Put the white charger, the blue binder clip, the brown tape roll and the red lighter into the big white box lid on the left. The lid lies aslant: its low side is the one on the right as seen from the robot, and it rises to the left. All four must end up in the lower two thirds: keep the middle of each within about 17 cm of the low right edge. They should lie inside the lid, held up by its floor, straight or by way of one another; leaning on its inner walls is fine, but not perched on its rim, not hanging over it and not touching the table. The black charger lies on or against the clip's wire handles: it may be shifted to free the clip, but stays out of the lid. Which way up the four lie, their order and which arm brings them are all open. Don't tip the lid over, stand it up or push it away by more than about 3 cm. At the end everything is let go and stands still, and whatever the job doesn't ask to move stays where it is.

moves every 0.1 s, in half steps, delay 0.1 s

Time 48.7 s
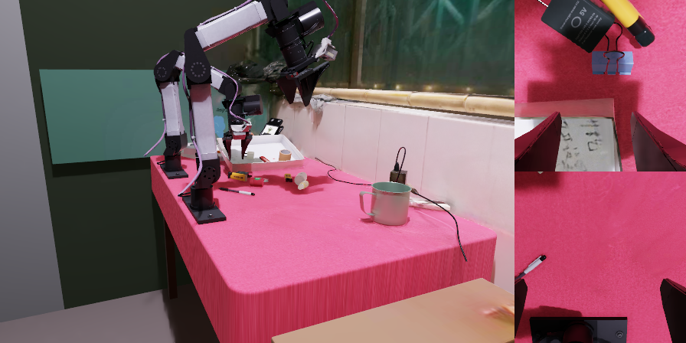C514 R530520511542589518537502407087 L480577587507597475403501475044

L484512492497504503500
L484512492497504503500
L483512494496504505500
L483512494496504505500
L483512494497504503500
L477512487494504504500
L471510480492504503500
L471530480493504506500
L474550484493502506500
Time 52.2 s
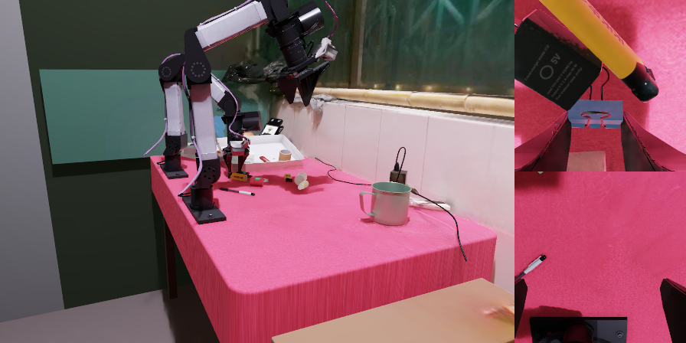C514 R530520511542589518537502407087 L477590585505596474403498475031

L503442493497504490490
L506434490497504492490
L505430491498502493490
L505424491498502493490
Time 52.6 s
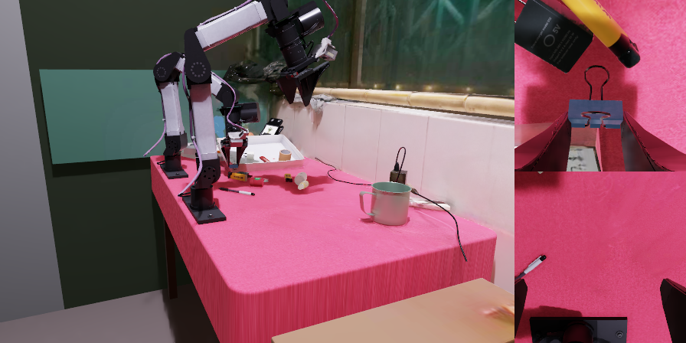C514 R530520511542589518537502407087 L476581585506596474403499475031

L505418491497504490490
L505444493497502492490
L503468493498502493490
L500498496500502500490
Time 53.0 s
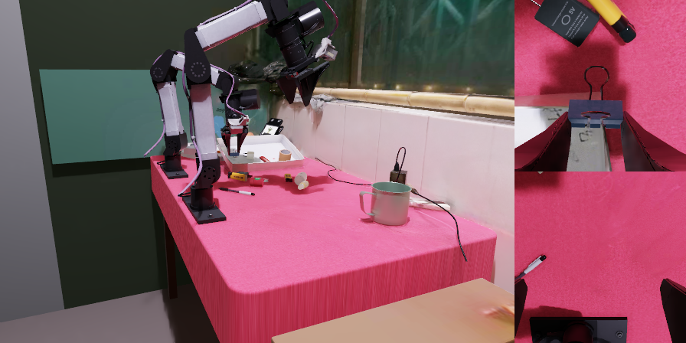C514 R530520511542589518537502407087 L478572585508596473403501475031

L499514497500500506490
L499512497
L497510497
L499504497
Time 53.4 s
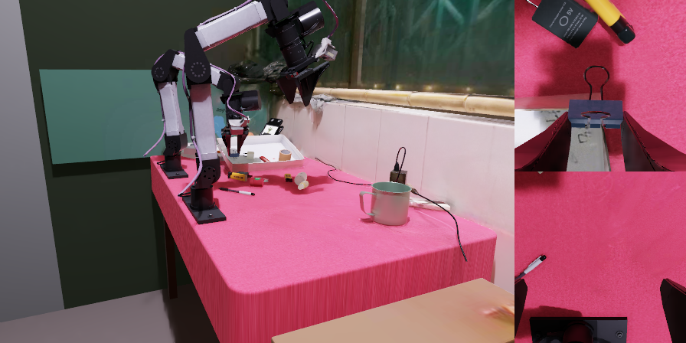C514 R530520511542589518537502407087 L477573585506596474403499475031

hold
hold
hold
hold
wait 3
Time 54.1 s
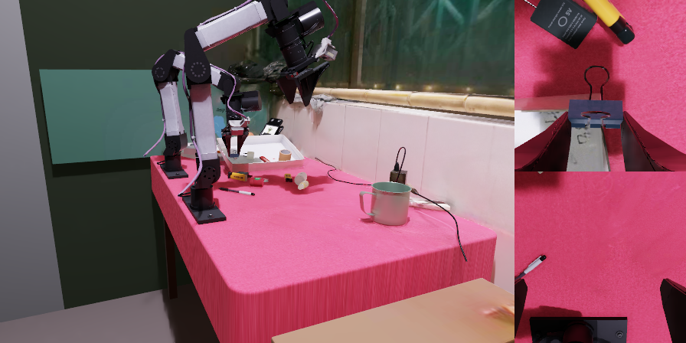C514 R530520511542589518537502407087 L477574585505596474403499475031

hold
L504504529506500507490
L511508562515500512490
L526504606525500512490
L539498637535504509490
L534520635536508507490
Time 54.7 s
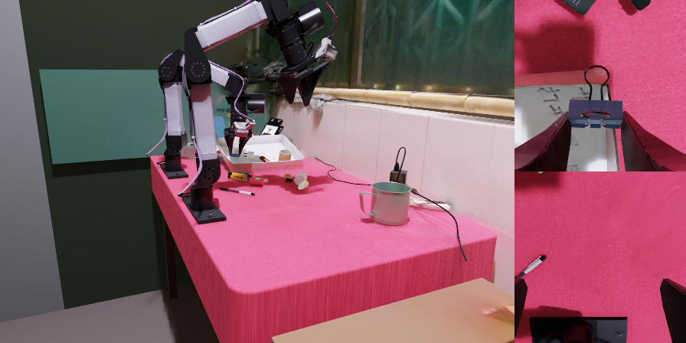C514 R530520511542589518537502407087 L480574597497598481405492470031

L522548622535512509490
L505568583525512507490
L497576552516512504490
L483562528510510506490
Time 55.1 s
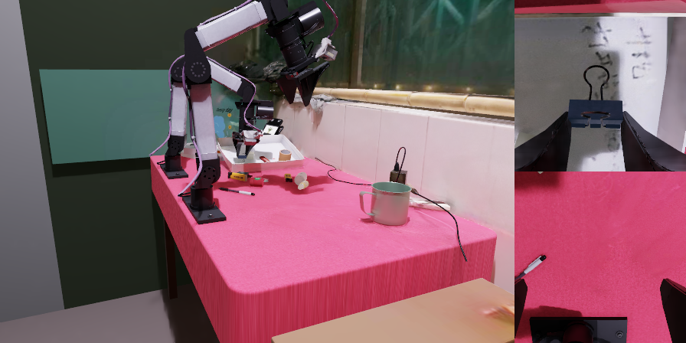C514 R530520511542589518537502407087 L484583611496600493405494471031

L480548518508508507490
L483534515506506507490
L484530513504504506490
L482528513505504504490
